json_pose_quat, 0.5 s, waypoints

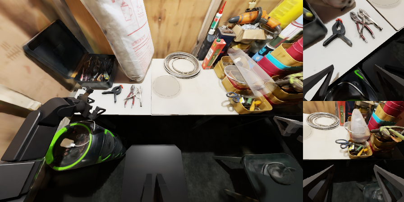R 333 -546 226, 81 -18 -56, -8 -98 19, 99. L 455 330 113, 45 -35 -82, -60 -80 1, 99. Base. Camera 218 28 576, 50 -1 -87, -1 -100 0
{"right": {"position": [0.333, -0.546, 0.226], "rotation": [0.104, 0.882, 0.009, 0.459], "gripper": 0.099}, "left": {"position": [0.455, 0.330, 0.113], "rotation": [0.098, 0.906, -0.300, 0.281], "gripper": 0.099}, "base": [0.000, 0.000, 0.000]}

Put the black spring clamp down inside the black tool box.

{"right": {"rotation": [0.105, 0.882, 0.009, 0.460]}, "left": {"rotation": [0.098, 0.906, -0.299, 0.282]}, "base": [0.025, 0.001, -0.002]}
